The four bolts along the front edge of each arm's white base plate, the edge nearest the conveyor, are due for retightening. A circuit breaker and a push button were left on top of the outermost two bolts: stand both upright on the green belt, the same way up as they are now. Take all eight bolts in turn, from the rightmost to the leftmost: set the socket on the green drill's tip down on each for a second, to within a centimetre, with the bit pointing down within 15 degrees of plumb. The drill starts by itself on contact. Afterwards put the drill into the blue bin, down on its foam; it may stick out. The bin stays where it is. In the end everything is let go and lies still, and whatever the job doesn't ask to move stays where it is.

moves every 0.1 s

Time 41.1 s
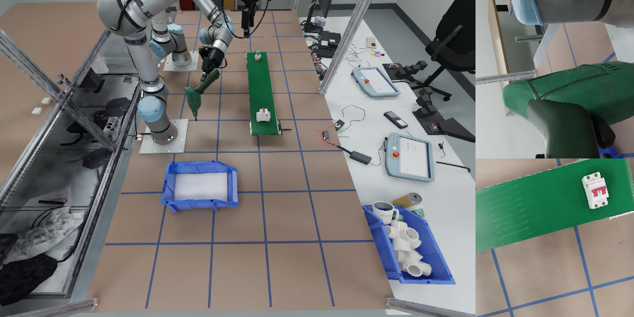C560 R511611469499600500475499403089 L456660454462537415524593529041

L475508415
L472508407
L470509404
L469509410
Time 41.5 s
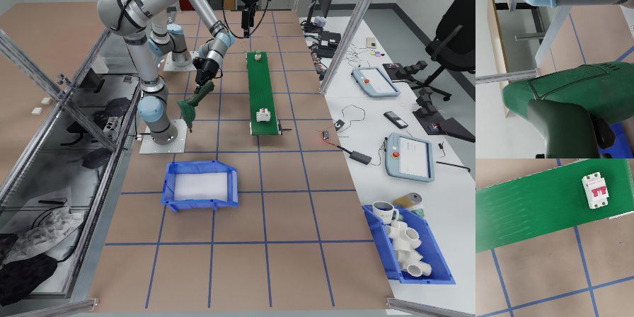C560 R511611469499600500475499403089 L450662431461537415524593530041

L469509416
L468509429
L467510440
L472513455
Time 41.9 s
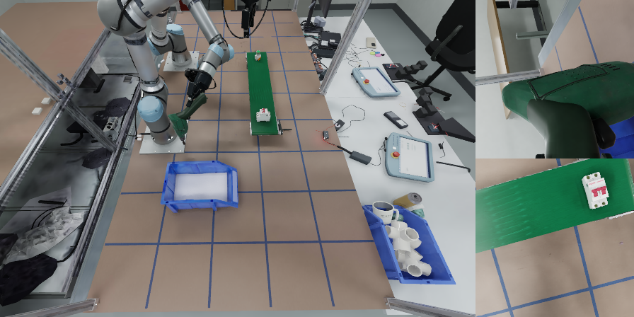C560 R511611469499600500475499403089 L442665413461537415524593529041

L476517467
L484517479
L491516488
L496513494
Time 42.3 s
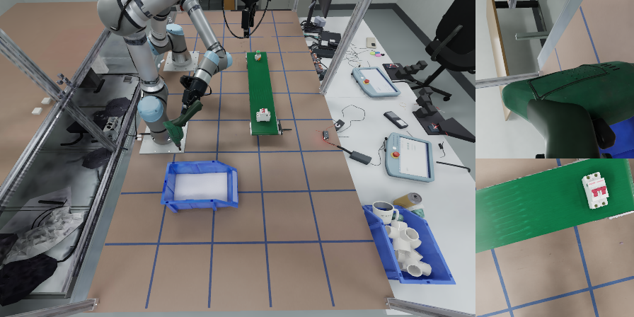C560 R511611469499600500475499403089 L437669407461537415524593529041

L499510497
L500507498
L500505499
L500504499
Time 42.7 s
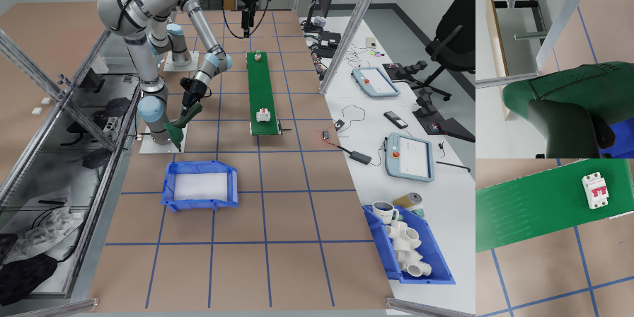C560 R511611469499600500475499403089 L437671407461537415524593529041

L500503499
L501502499
hold
hold
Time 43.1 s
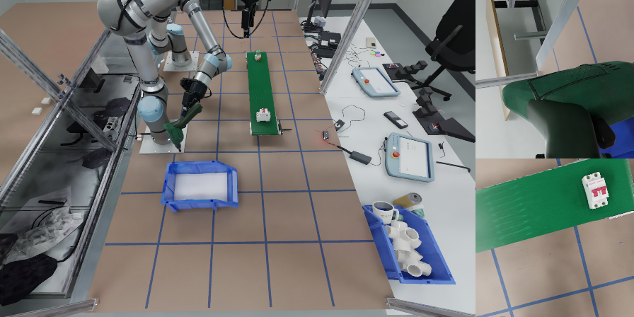C560 R511611469499600500475499403089 L437671407462537415524593529041

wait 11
L499496503
L499491506
L499487523
L499483540
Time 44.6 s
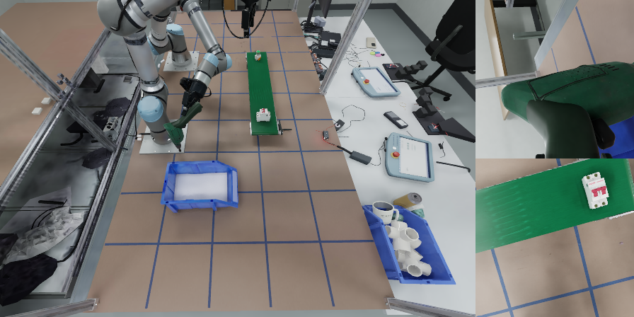C560 R511611469499600500475499403089 L437671408462537415524592530041

L500485555
L499488564
L499496554
L499501541
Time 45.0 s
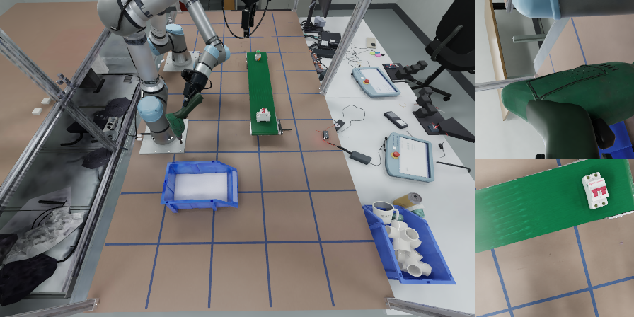C560 R511611469499600500475499403089 L437669422462537415524592530041

L499504526
L500505514
L500503507
L500502504
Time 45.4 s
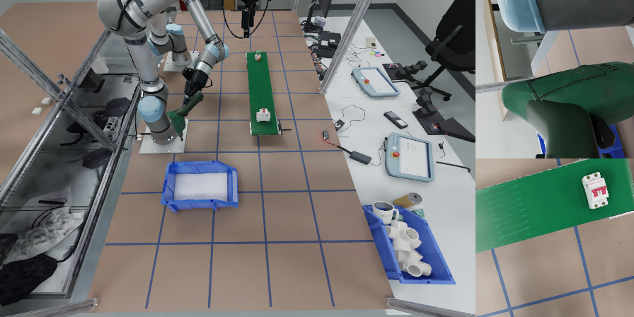C560 R511611469499600500475499403089 L437671426462537415524592530041

L500501502
L500502501
hold
hold
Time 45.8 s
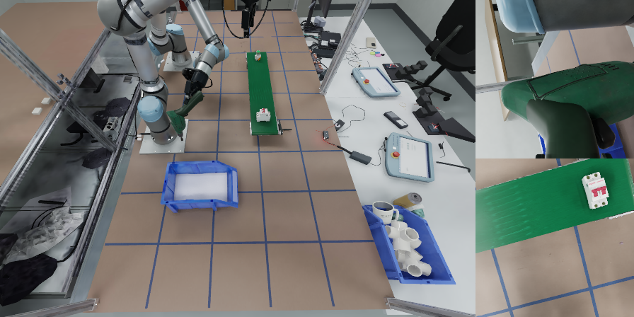C560 R511611469499600500475499403089 L437671426462537415524593529041

hold
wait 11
L500496504
L500491506
L499487523
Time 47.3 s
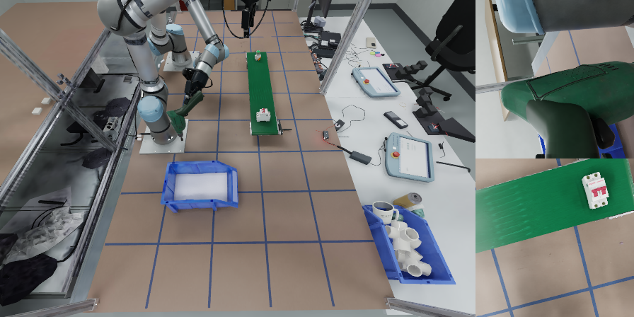C560 R511611469499600500475499403089 L437671427462537415524592530041

L499483539
L499484554
L498488563
L498496553
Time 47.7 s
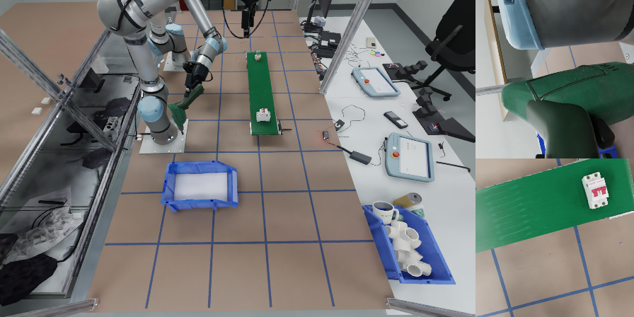C560 R511611469499600500475499403089 L437669438462537415524592530041

L498502540
L498505525
L499506514
L499504507
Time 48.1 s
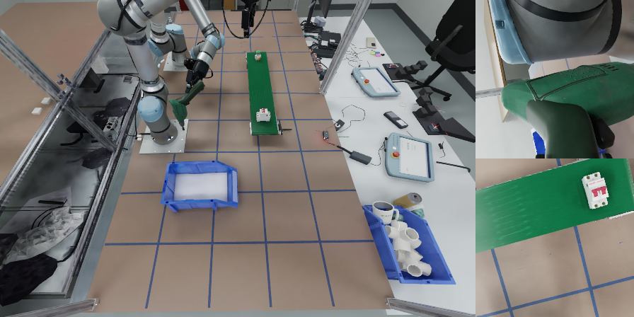C560 R511611469499600500475499403089 L436671445462537415524592530041

L500502504
L500501502
L500501501
hold
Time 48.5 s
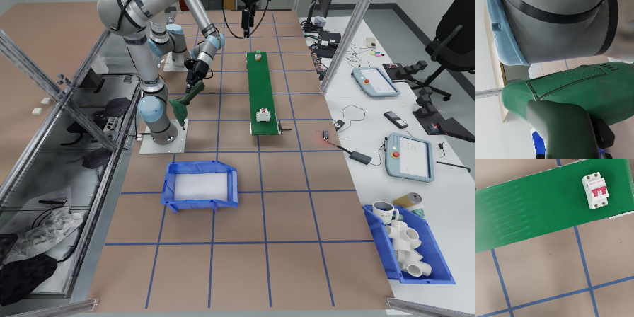C560 R511611469499600500475499403089 L436671446462537415524592530041

hold
hold
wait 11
L500495503
L500490505
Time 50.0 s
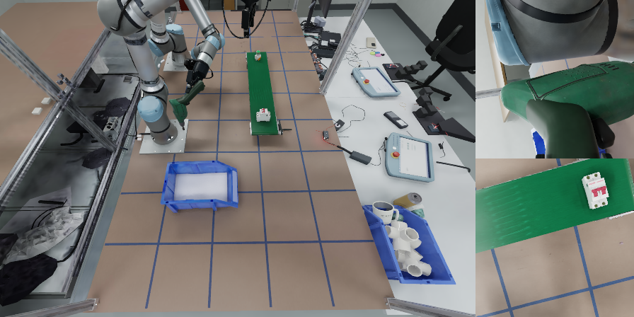C560 R511611469499600500475499403089 L436671446462537415524592529041

L500487518
L500483531
L500485542
L499490550
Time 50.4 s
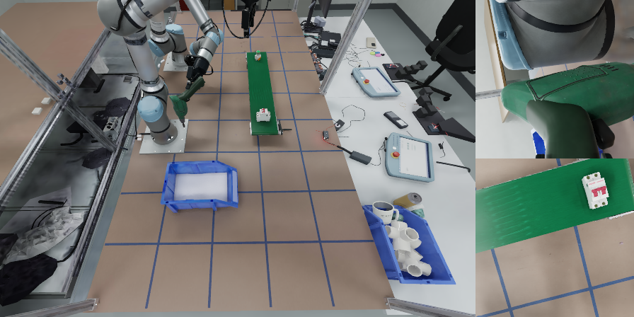C560 R511611469499600500475499403089 L436669452462537415524592530041

L499497542
L499502532
L499505520
L500506511
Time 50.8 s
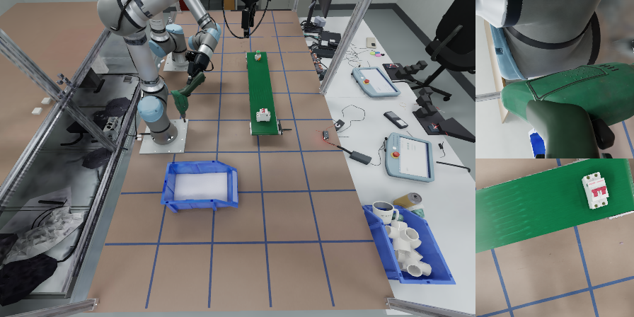C560 R511611469499600500475499403089 L436670461462537415524592530041

L500505505
L500503502
L500502501
L500502501
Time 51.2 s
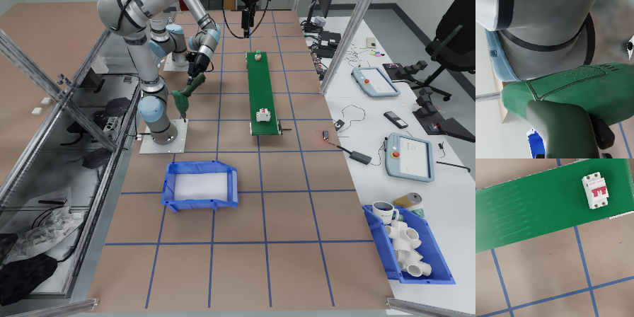C560 R511611469499600500475499403089 L436671462462537415524592530041

hold
hold
hold
hold
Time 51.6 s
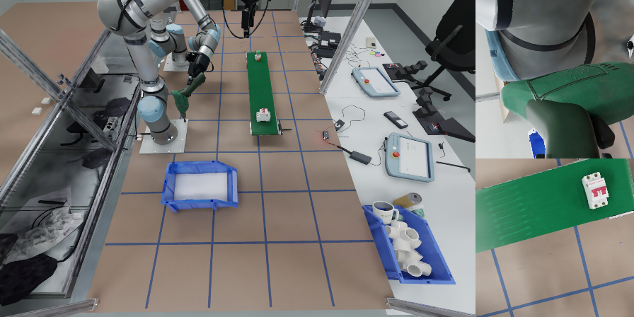C560 R511611469499600500475499403089 L436671462462537415524593529041

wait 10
L500498499501500500490
L500495497502500500490
L501488492504500499490
L502481488506500499490
L505472486508501498490
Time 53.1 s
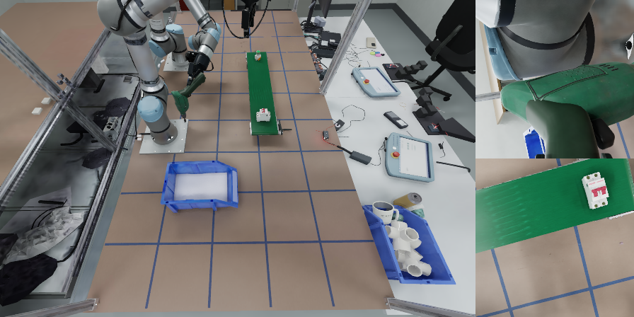C560 R511611469499600500475499403089 L436670460462540417524591533041

L507465485509503497490
L509466495508505496490
L512468505507508495490
L515473520505511494490
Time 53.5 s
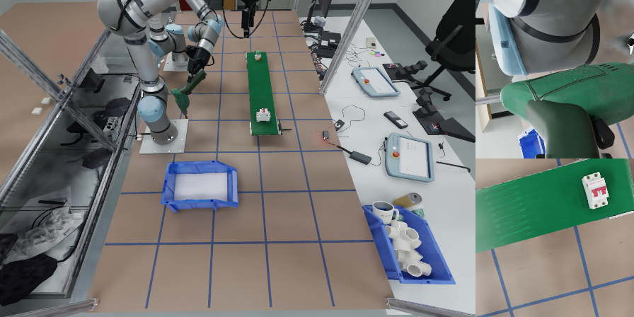C560 R511611469499600500475499403089 L439663458460547421528588538041

L517477533504514494490
L522480547502517494490
L524482557502520493490
L528483570501524493490
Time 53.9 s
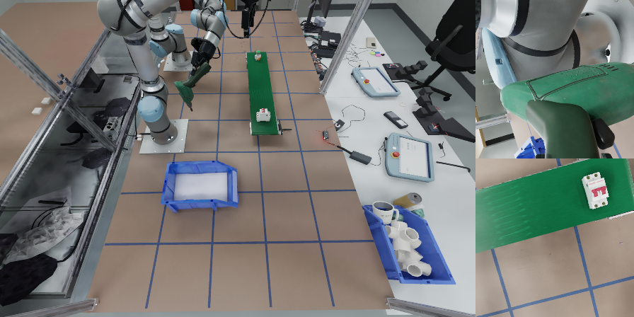C560 R511611469499600500475499403089 L444660468453552429538585537041

L530483580500528493490
L529484592499533495490
L528485601498537497490
L522489606496540501490
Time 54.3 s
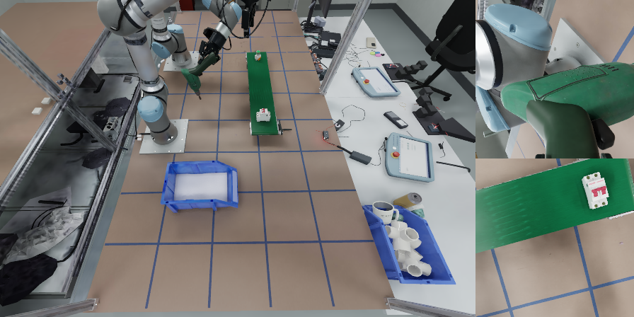C560 R511611469499600500475499403089 L452657489439556444551582526041

L518492609495542504490
L512496608494542508490
L509499606494542510490
L505502603494542513490
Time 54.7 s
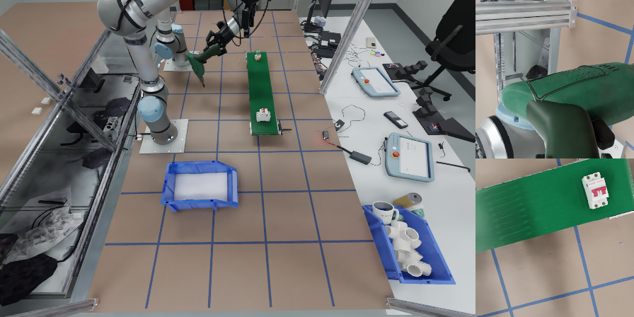C560 R511611469499600500475499403089 L455657515420551468553585505041

L502504601494542514490
L500506595494540515490
L500506591495538515490
L500506581495534514490
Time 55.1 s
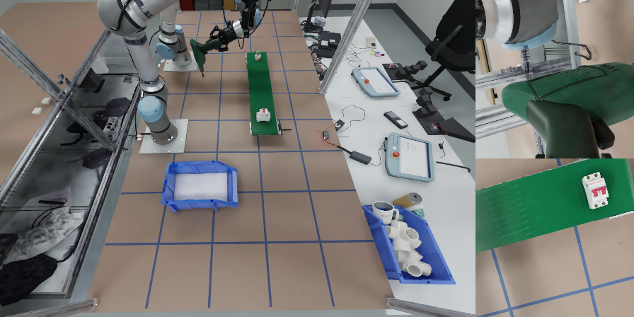C560 R511611469499600500475499403089 L455659538409540495541590485041

L500506573496531513490
L500505561497526511490
L500504552497522509490
L499503539498517507490
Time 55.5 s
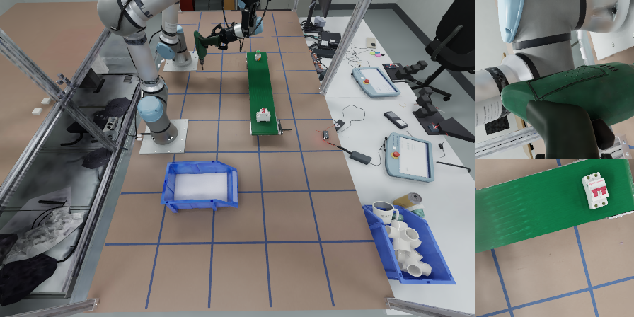C560 R511611469499600500475499403089 L455661554407532516527593474041

L499502530498512505490
L499501519499508504490
L499500512499504503490
L499499506
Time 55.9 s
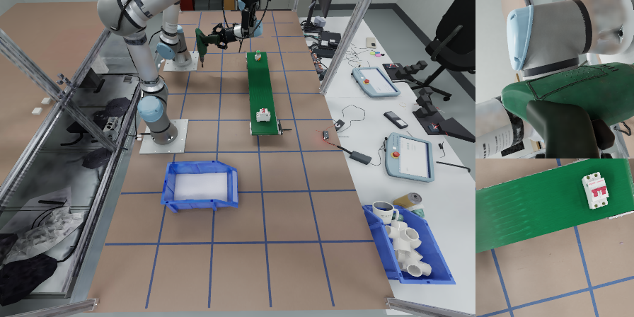C560 R511611469499600500475499403089 L455661559407529524522593471041

L499499503
L499498502
L499498501
hold
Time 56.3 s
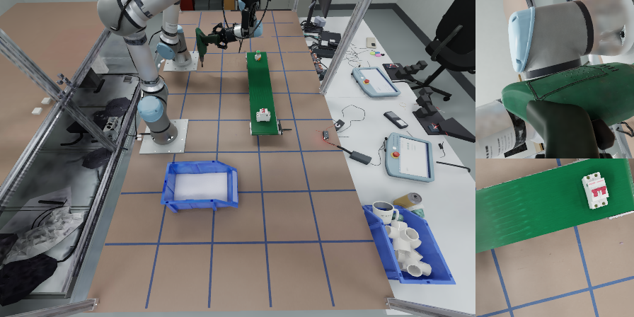C560 R511611469499600500475499403089 L455661560407528524521593471041

hold
hold
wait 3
L494502503
L488504506
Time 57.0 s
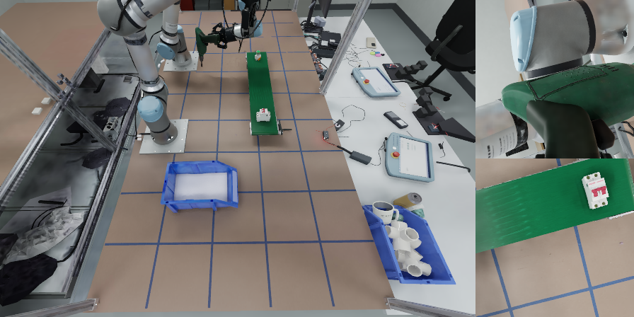C560 R511611469499600500475499403089 L455661560407528524521593471041

L474509514
L462513520
L454516524
L451517526
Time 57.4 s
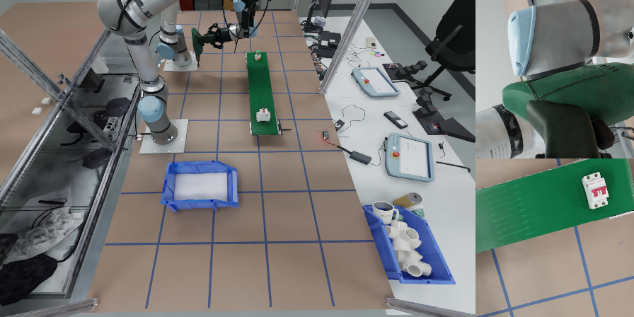C560 R511611469499600500475499403089 L447663564407528523521593471041

L457519522
L465521519
L477520513
L486519508
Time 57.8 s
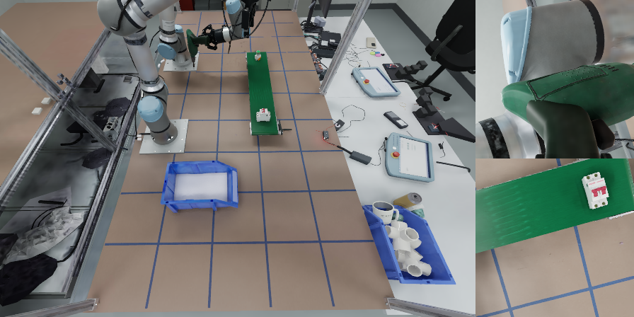C560 R511611469499600500475499403089 L438668569407528523521593471041

L493515504
L497512502
L499509501
L500507501
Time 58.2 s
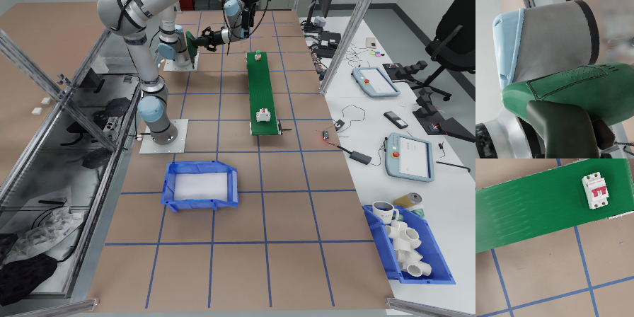C560 R511611469499600500475499403089 L436671569407528523521593471041

L500505501
L501505501
L501504501
L501504501
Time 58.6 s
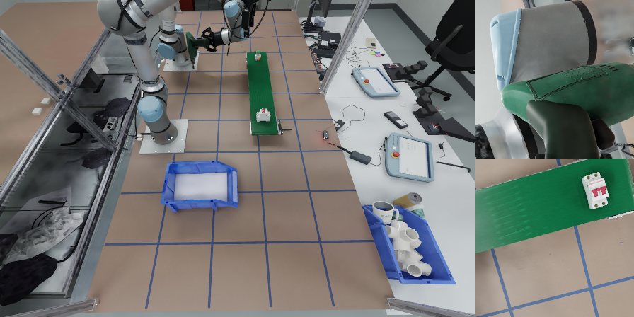C560 R511611469499600500475499403089 L436672570407528523521593471041

L501503500
L501502500
L501502500
hold
hold
hold
hold
hold
hold
L500501500
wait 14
L500496502
L500491504
L500487518
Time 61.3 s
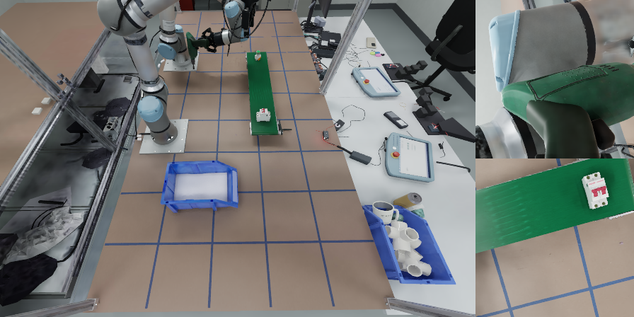C560 R511611469499600500475499403089 L437672570407528524521593471041

L499484530
L499488542
L499493549
L499500541
